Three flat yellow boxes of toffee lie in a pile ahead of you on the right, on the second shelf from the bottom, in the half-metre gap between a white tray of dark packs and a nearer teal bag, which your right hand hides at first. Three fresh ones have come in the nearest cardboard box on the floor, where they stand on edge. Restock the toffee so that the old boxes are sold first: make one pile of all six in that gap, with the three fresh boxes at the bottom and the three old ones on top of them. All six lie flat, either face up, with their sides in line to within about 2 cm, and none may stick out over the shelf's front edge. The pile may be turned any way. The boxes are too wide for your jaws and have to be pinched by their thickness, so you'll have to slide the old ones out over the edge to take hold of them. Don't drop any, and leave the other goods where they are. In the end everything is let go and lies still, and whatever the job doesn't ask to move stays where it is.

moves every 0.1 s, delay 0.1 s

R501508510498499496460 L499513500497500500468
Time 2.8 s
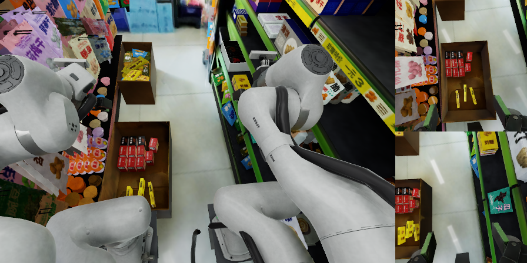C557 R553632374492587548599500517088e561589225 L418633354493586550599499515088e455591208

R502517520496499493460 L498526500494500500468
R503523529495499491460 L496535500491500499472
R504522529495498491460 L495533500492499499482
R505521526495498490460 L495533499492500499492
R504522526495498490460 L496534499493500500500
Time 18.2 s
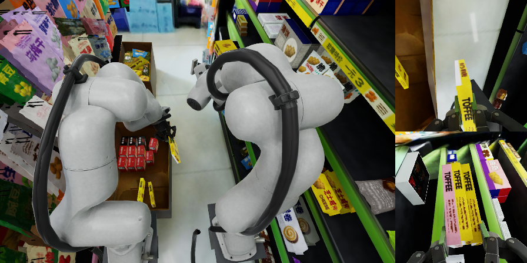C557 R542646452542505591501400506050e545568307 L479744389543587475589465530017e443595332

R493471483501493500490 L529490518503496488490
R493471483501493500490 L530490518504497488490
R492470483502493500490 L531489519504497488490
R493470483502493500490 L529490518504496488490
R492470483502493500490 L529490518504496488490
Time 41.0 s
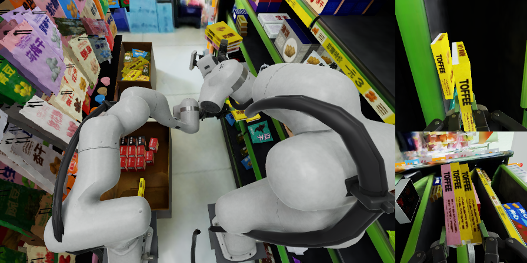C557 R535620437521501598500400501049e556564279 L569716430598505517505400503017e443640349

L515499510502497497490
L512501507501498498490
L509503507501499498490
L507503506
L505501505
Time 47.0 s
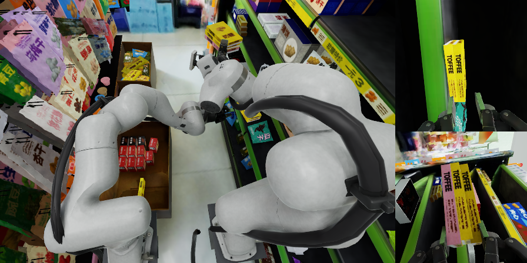C557 R535620437522501598500400501049e556564279 L561719426594515531512402513036e440631348

L471509480492504508520
L472509480491505508520
L472509480491505508517
L471510481492505508507e498475492
L472510480492504508500e500476491
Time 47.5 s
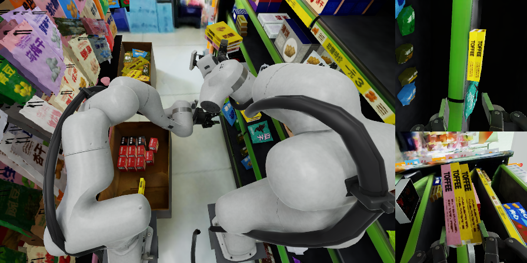C557 R535620437522501598500400501049e556564279 L545725417592533522528408526056e435619344

L473510480492505508500
L473511479492505508500
L472512480492505508500
L473511480493505509500
L473511480493505509500
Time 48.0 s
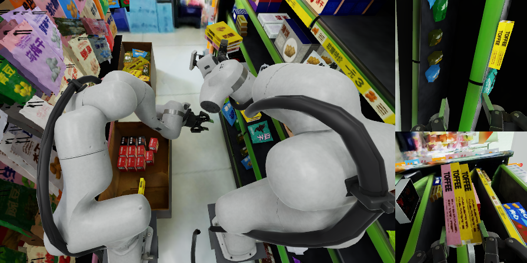C557 R535620437522501598500400501049e556564279 L531730409587548511542416535056e435610341

L473512479492505509500
L472513479492506509500
L472513480493506509500
L473513480493506510500
L473514480493506510500
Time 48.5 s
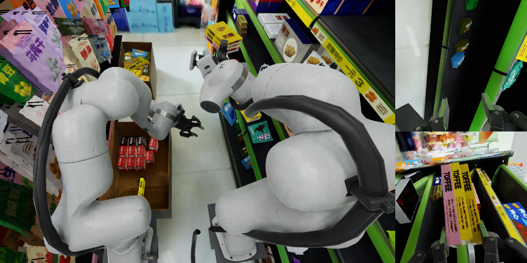C557 R535620437522501598500400501049e556564279 L516737400578563497558430541056e437603338

L473514481493506510500
L473514481493506510500
L472515479493506510500
L473514480494506511500
L472515481495506511500
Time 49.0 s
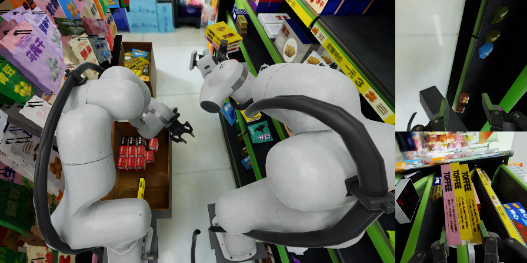C557 R535620437522501598500400501049e556564279 L500745390563576482575449542056e441600336

L473516480495506511500
L473517480495506510500
L473517481496506511500
L473517482496506511500
L474517481496506511500
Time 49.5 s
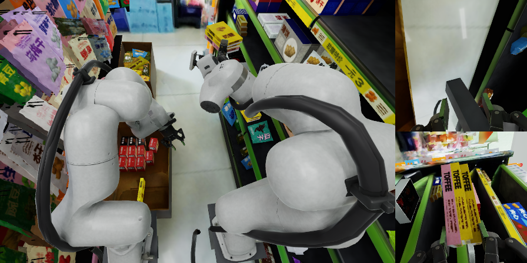C557 R535620437522501598500400501049e556564279 L486753381544585471587467537056e446600336

L473518481497506510500
L473519482498506510500
L473520482499506511500
L474520482499506510500
L474520482499506510500
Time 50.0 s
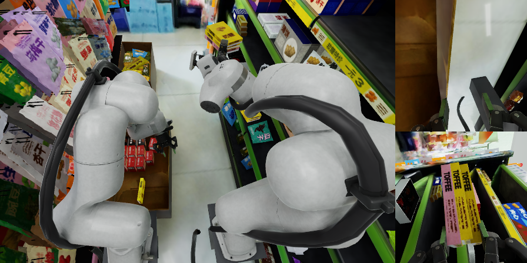C557 R535620437522501598500400501049e556564279 L472762373525590465595485529056e451602336

L473521483500506509500
L474521482501507509500
L475521482502506508500
L474521482502506507500
L474521483502506506500
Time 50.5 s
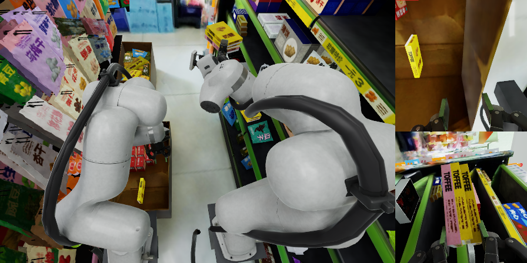C557 R535620437522501598500400501049e556564279 L458772365508593465598499519056e455606338

L475522482503506505500
L476522483503505504500
L476522482504505504500
L476522483504505503500
L477522482504505502500
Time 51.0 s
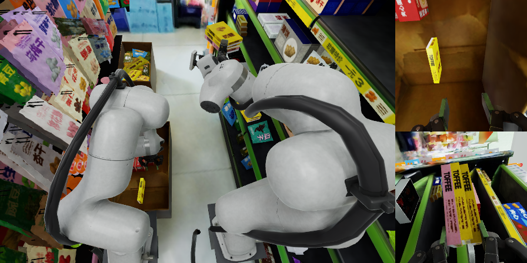C557 R535620437522501598500400501049e556564279 L446781358498596471599505512056e456612341

L477523482504504500500
L478523484504504499500
L478524483504504498500
L480524484504504498500
L481525484504503498500
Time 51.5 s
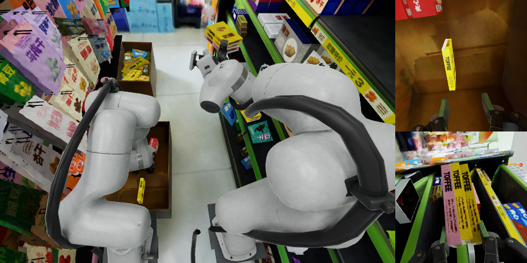C557 R535620437522501598500400501049e556564279 L432794350496598479600506505056e445623346

L482525484504503497500
L486526486503502496500
L490524490503501496500
L493520493502501497500
L499516495
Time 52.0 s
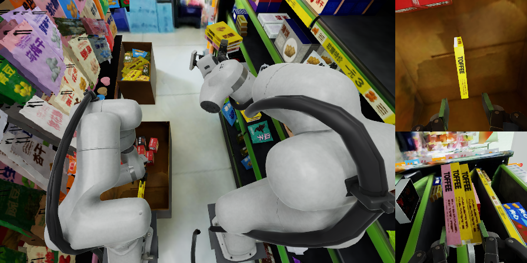C557 R535620437522501598500400501049e556564279 L423804344499599484600502503056e430634348

L502514497
L503513498
L502511497
L501508497
L503507499
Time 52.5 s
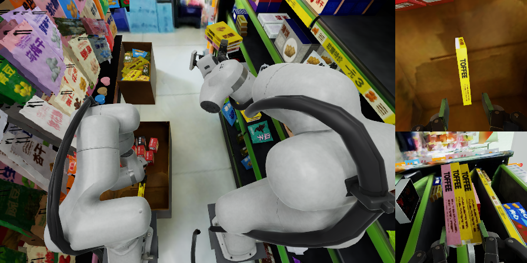C557 R535620437522501598500400501048e556564279 L422810343499599484600501503056e428640348

L504508499
L506509499
L506508499
L505505499
L504503498
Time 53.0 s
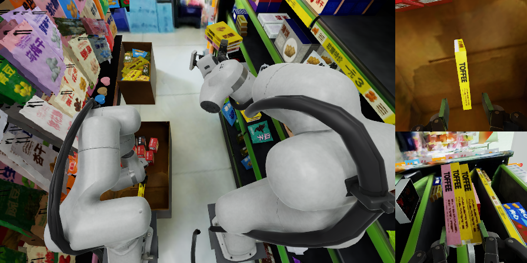C557 R535620437522501598500400501048e556564279 L423813343499599485600501503056e428643348

L503502498
L503502499
L503502498
L502501499
hold
hold
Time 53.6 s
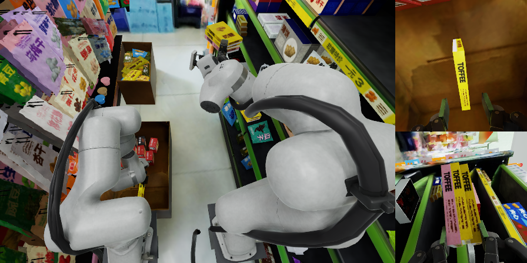C557 R535620437522501598500400501048e556564279 L424813343500599484600501502056e428645348

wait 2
L500509498
L500519497499500501500
L500526498
L500524499
L499518499
L498516498
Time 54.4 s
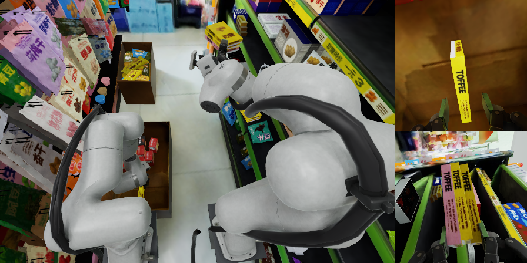C557 R535620437522501598500400501048e556564279 L424822342499599484600501502056e429652348

L499516499500501500460
L499516499500501500460
L499510500500500500460
L499504500500500500460
L499499501500500500468
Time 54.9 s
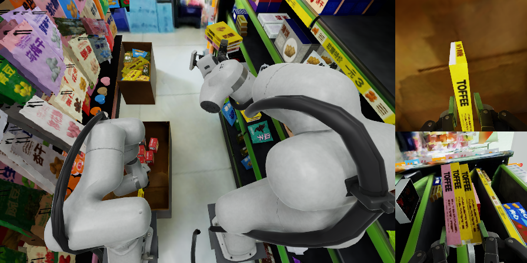C557 R535620437522501598500400501048e556564279 L424829341499599484600501502023e429659347

L500499500499500500478
L500499500499500500483
L500499500500500500483
L499486500500500501483
L499472499
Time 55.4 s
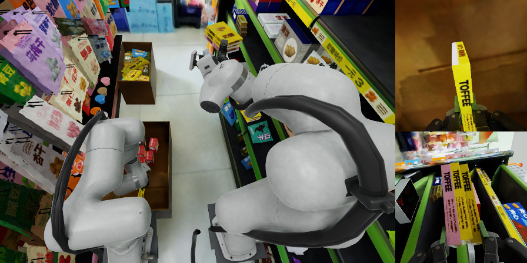C557 R535620437522501598500400501048e556564279 L424828341499599483600501502017e430657347

L506454506
L513447513
L521448518
L523451520
L523453521
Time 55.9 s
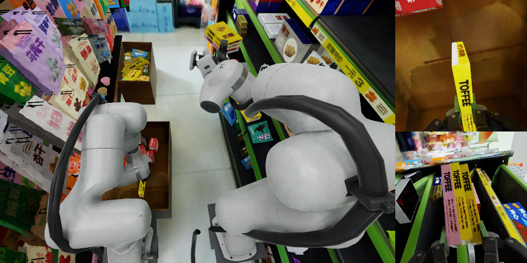C557 R535620437522501598500400501048e556564279 L431803349499599484600501502017e437633347

L522453522
L523453522499499500490
L524454523
L525455522499499498490e515458481
L525455523e507460479
